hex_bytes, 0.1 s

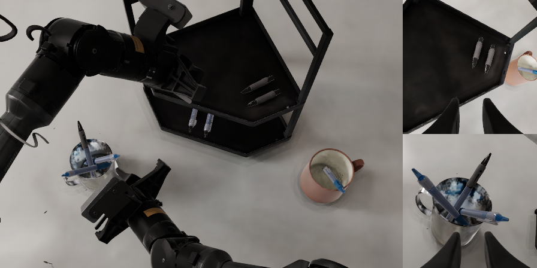R -148 871 271, -50 52 69, 65 -29 70, 23. L -16 685 382, 59 77 26, 67 -28 -69, 23. Camera 980, 0 92 38, 100 0 0

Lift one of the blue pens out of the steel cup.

8507DA81F88B81A748C4E7F27FB7D87FC80A7DCC58
